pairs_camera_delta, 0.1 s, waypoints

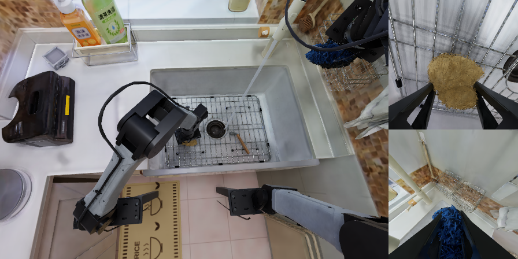R 359 -209 346, 59 -37 72, 69 69 -22, 30. L -35 45 801, -6 34 94, 94 -30 17, 68. Camera 583, 3 -31 -95

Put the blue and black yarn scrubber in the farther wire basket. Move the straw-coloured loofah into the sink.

R: position x=+2 y=+3 z=+1 rotation rx=-0.2 ry=+0.6 rz=+0.9 grip=-6 | L: position x=+7 y=-7 z=+0 rotation rx=+0.8 ry=+1.1 rz=-0.5 grip=-6
